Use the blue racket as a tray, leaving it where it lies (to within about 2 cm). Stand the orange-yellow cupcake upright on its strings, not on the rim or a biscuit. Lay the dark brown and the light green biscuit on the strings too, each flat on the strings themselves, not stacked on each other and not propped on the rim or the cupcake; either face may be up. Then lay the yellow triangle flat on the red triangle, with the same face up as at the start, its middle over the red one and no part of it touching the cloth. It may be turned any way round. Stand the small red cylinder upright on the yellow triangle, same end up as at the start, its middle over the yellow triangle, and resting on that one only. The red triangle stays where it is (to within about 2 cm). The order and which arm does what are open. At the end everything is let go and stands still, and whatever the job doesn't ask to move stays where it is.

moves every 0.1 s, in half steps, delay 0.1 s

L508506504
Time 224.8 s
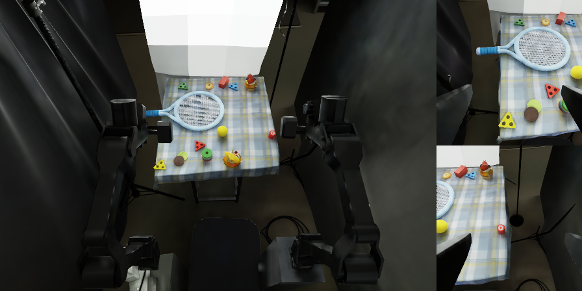C558 R562667375498564576600503500087 L439668371501566575600499500086

L530520521500506500500
L561544537500512500500
L594566545501516502500
L624584541503518500500
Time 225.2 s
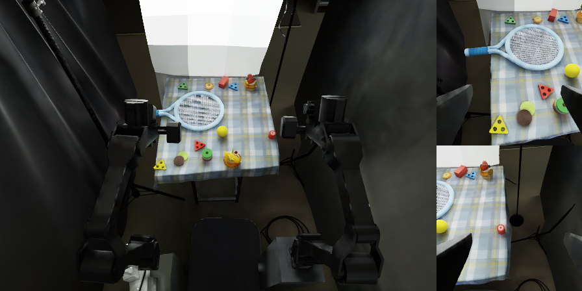C558 R562667375498564576600503500086 L447675376505566575600499493086

L645596526503520500500
L657604505504522499500
L659606481504524499500
L648600459503522498500
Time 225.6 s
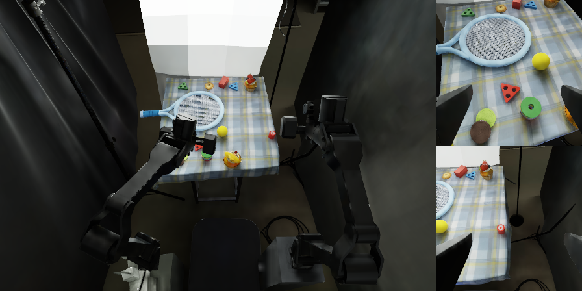C558 R562667375498564576600503500086 L477695379516565574598500478086

L631590445503520498500
L604574442505518496500
L574556449503514498500
L543532467502508499500
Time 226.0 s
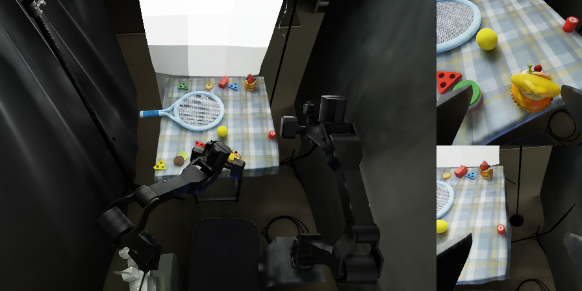C558 R562667375498564576600503500086 L501712368527563573594500465086

L515512487
hold
hold
hold
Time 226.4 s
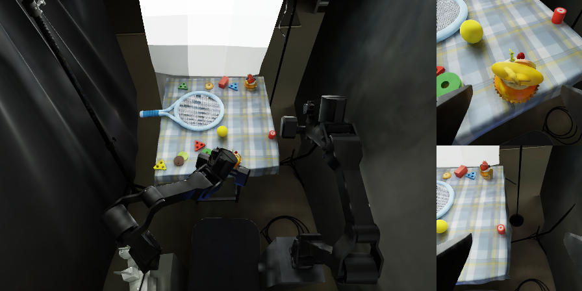C558 R562667375498564576600503500086 L504715365529562573593500463086

hold
L504510505
L506520508
L505520506
L505520506
L506524508
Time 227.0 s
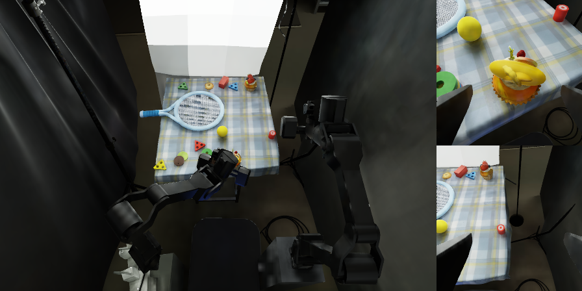C558 R562667375498564576600503500086 L505718366529562573593500463086

L505522504
L504516509
L505514514
L507512517
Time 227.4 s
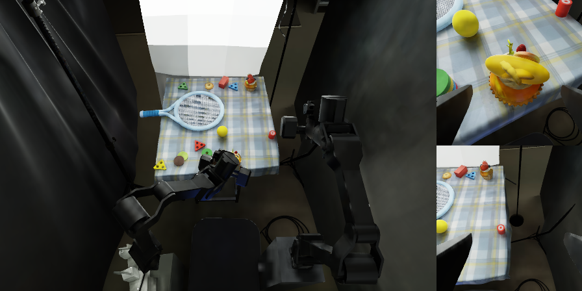C558 R562667375498564576600503500086 L506722368529562573593500463086

L508512514
L507510513
L505510511
L504508509
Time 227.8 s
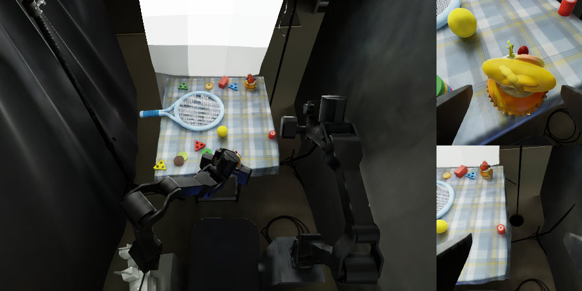C558 R562667375498565576600503500086 L507724371529562573593500463086

L503506508
L503508508
L504506509
L503506508
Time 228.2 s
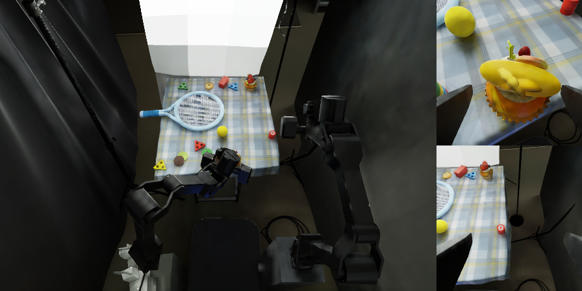C558 R562667375498565576600503500086 L508726372529562573593500463086

L505504506
L503506508
L505506506
L503506508
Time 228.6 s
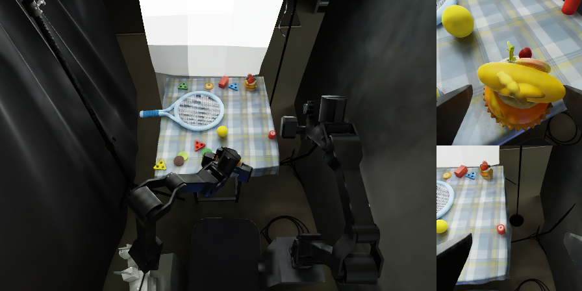C558 R562667375498565576600503500086 L508727374529562573593500463086

L502504506
L502506506
L503506508
L503506508
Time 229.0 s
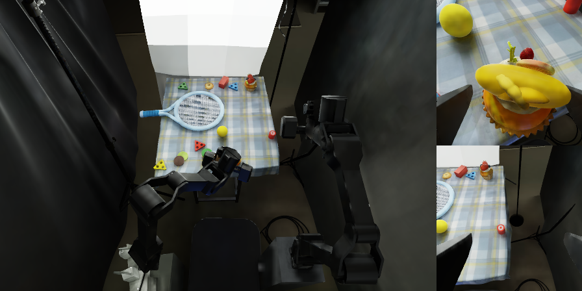C558 R562667375498565576600503500086 L509728375529562573593500463086

L505506506
L502502503
hold
hold
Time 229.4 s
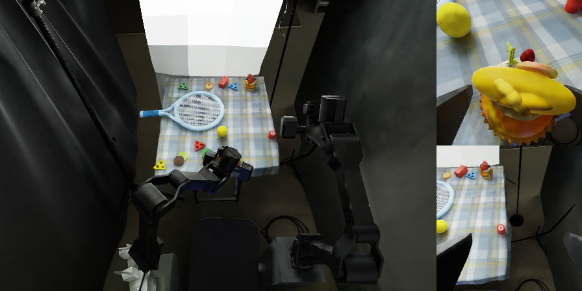C558 R562667375498565576600503500086 L509729376529562573593500463086

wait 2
L500500500500500500461
L500500500500500500461
L500500500500500500475
L500500500500500500491
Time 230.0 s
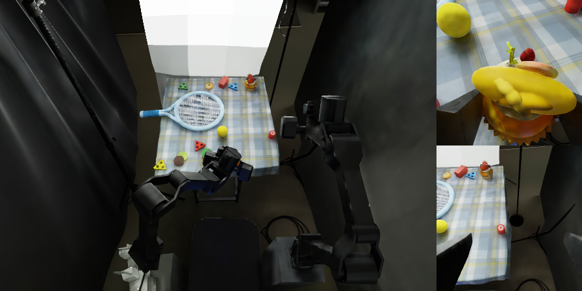C558 R562667375498565576600503500086 L509729376529562573593500463056

L500500500500500500492
L500500500500500500491
L500484500
L500468500
L495454514502496499490
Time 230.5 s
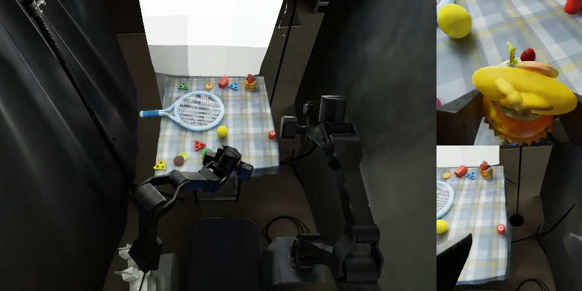C558 R562667375498565576600503500086 L509728376529562573593500463056

L488452528502492499490
L481454541500490500490
L477456546500488500490
L487474529501494502490
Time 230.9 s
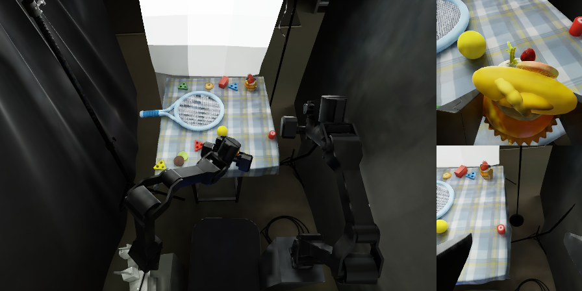C558 R562667375498565576600503500086 L507719382525562574595500468056

L495490511
hold
hold
hold
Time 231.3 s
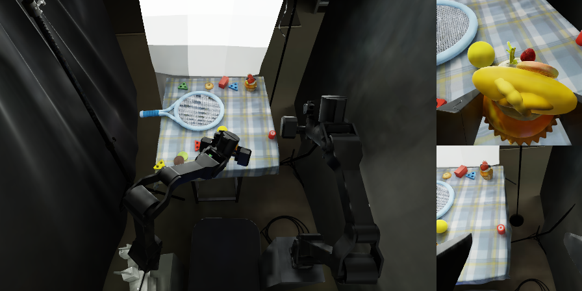C558 R562667375498565576600503500086 L506717385524562575595501470056

L501500504
L501498519
L502494540500498500490
L499492560499496498490
L496492577
L491492590498496501490
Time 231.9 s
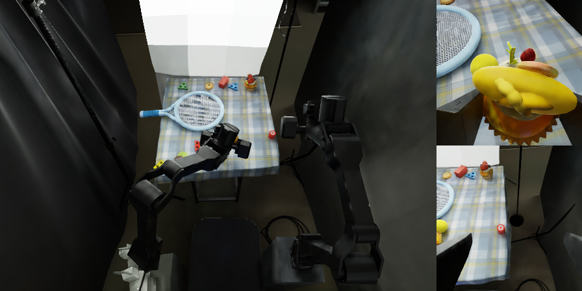C558 R562667375498565576600503500086 L505716394523562575596500471056

L485492602
L474496610500496500490
L464500615500494500490
L454504614
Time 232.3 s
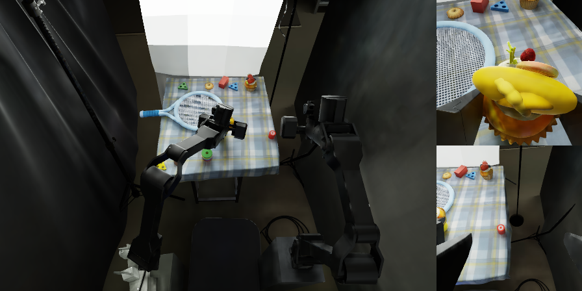C558 R562667375498565576600503500086 L502716414521563575597500474056

L447504610500496500490
L437506605500496500490
L436512596500496500490
L432514584502496499490
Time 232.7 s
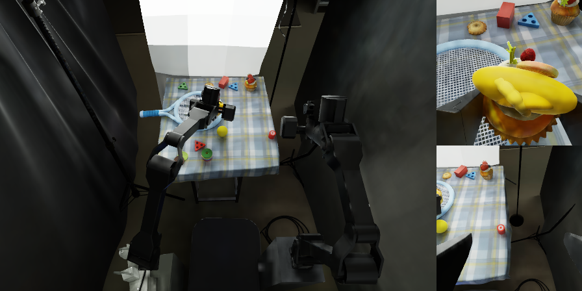C558 R562667375498565576600503500086 L490718436518563575597499477056

L434514570
L439512559500496500490
L448510545
L462508530
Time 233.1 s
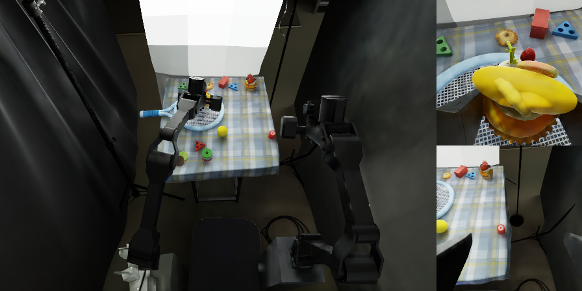C558 R562667375498565576600503500086 L477721450516563576598499480056

L478506518
L492502506
hold
hold
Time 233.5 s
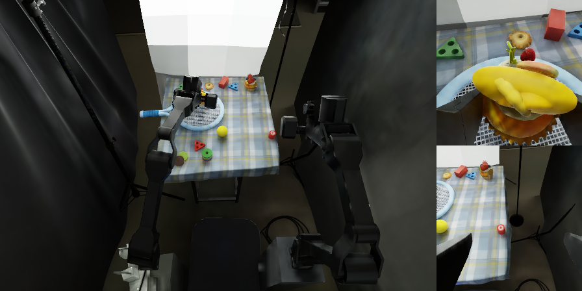C558 R562667375498565576600503500086 L473722453516563576598499480056

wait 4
L501504502
L501506502
L500508500
L500512500
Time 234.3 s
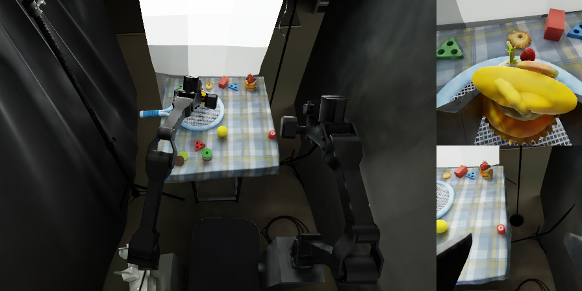C558 R562667375498565576600503500086 L473723453516563576598499480056

L500510500
L500508500502498499490
L500508500
L499512498
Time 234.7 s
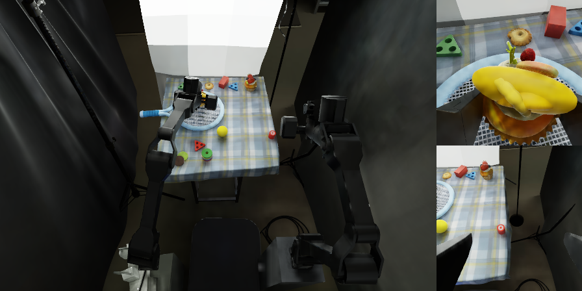C558 R562667375498565576600503500086 L473724453516563576598499480056

L499510498
L500510500
L500506500
L500508500
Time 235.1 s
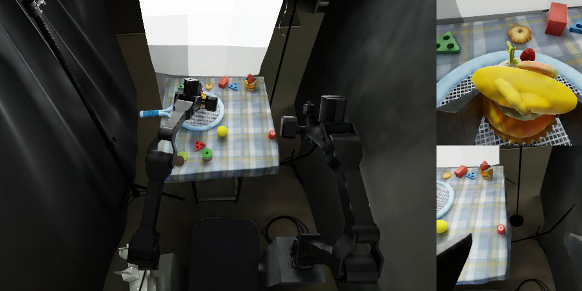C558 R562667375498565576600503500086 L473726453516562577598499480056

L497510500
L500512500
L500510500
L500510500
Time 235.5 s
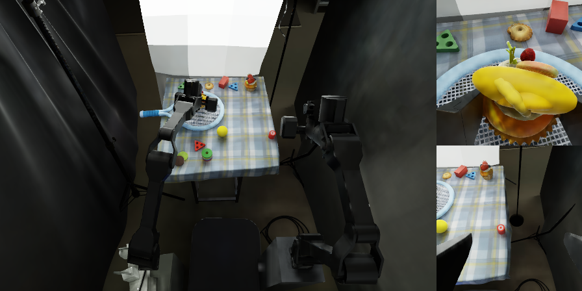C558 R562667375498565576600503500086 L473727453516562577598499480056

L499512498
L499514498
L500514500
L500500500
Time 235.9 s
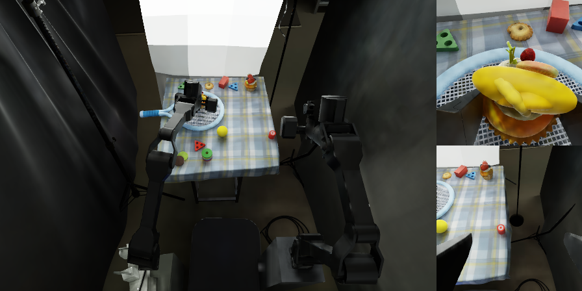C558 R562667375498565576600503500086 L473728453516561577598499480056

L500500500500500500490
hold
L499506498
hold
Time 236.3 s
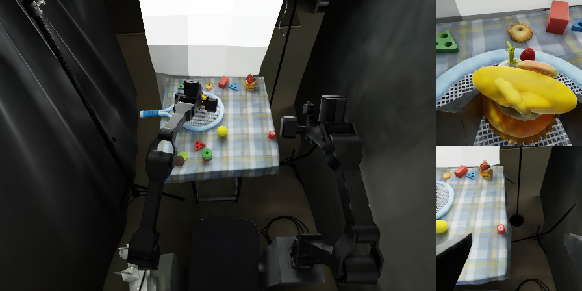C558 R562667375498565576600503500086 L473728453516561577598499480056

hold
L500502500500500500531
L500502500500500500531
L500502500500500500521
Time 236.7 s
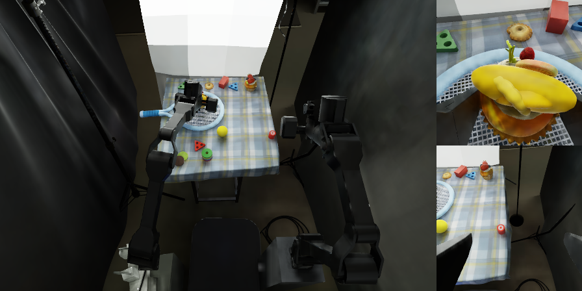C558 R562667375498565576600503500086 L474728453517561577598499480075

hold
hold
hold
L494474467
L486452436
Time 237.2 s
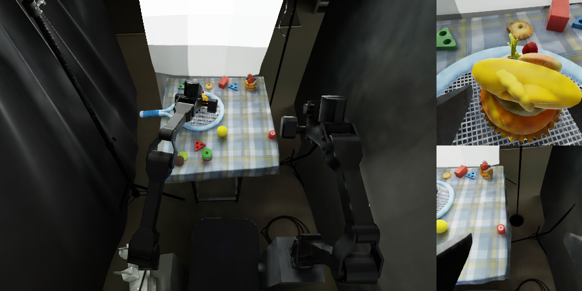C558 R562667375498565576600503500086 L473728452516562577598499480086

L484442420
L483440421
L487456441485500503500
L491466460472502506500
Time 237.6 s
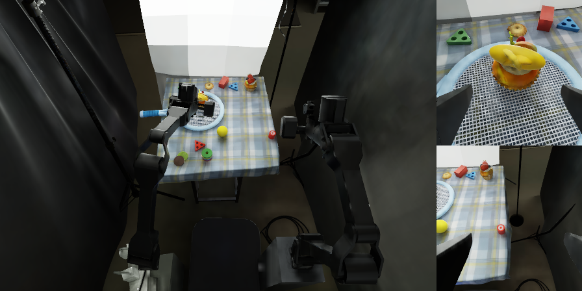C558 R562667375498565576600503500086 L470716438516562577598499480086

L496482481479502505500
L498496494494500502500
hold
hold
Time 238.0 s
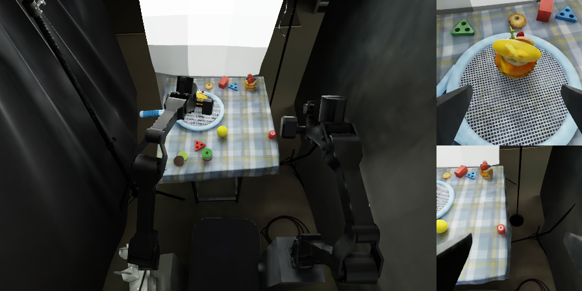C558 R562667375498565576600503500086 L469712434515570569598499480086

hold
hold
L499500496
L494502485498500501500
L488506469496500501500
